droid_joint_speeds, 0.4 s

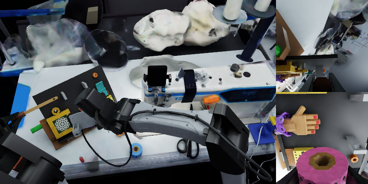R joints 60 111 90 -25 26 -66, 329 202 166, 69 31 -65, 59 28 76, 48. L joints 61 106 82 -57 63 -39, 309 455 178, 81 -37 -46, 56 28 78, 17. Camera -95 109 820, 58 -7 -81, -13 -99 0

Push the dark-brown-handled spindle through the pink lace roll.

[-0.02, 0.25, 0.17, 0.42, 0.05, -0.23, 0.66, 0.00, 0.00, 0.01, -0.01, -0.01, 0.00, 0.99]
